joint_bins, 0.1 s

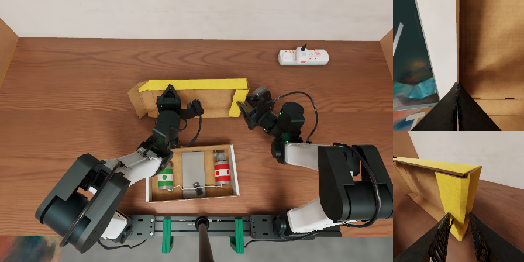R joints 3 102 30 51 -35 -11, 405 -140 115, 75 59 -30, 62 -78 -1, 35. L joints -33 97 33 55 -32 85, 416 104 181, 99 2 -12, -12 0 -99, 3. Camera 65 30 790, 32 -1 -95, 0 -100 1

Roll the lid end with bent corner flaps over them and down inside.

138 126 127 127 151 135 90 128 128 128 128 127 128 0
